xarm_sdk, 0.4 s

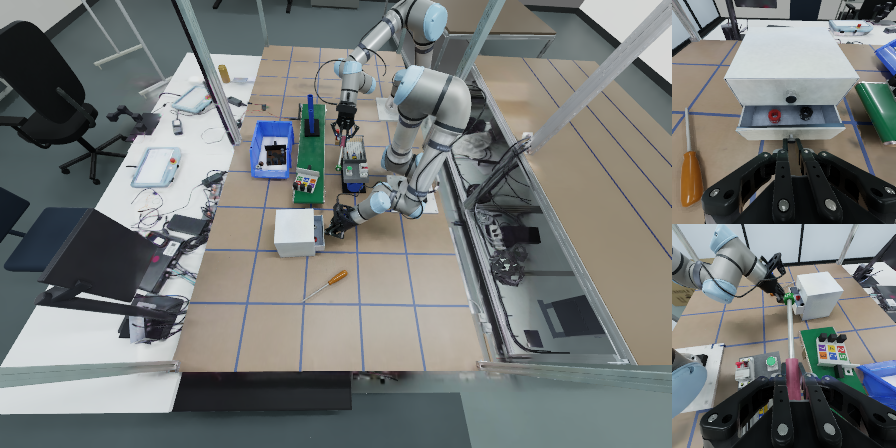R 397 283 265, 9 62 -78, 99 -14 0, 20. L 455 656 87, 64 4 -76, 6 -100 0, 15. Camera 461 1142 1032, -4 -49 -87, -100 0 5
right.set_servo_cartesian([396.5, 283.4, 265.3, 179.8, -38.6, 82.2])
right.set_gripper_position(196)
left.set_servo_cartesian([454.8, 655.9, 87.5, 179.9, -40.2, 3.7])
left.set_gripper_position(144)

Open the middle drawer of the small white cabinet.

right.set_servo_cartesian([396.6, 283.4, 265.3, 179.7, -38.6, 82.3])
right.set_gripper_position(2)
left.set_servo_cartesian([418.4, 653.0, 87.5, 179.9, -40.1, 3.8])
left.set_gripper_position(0)
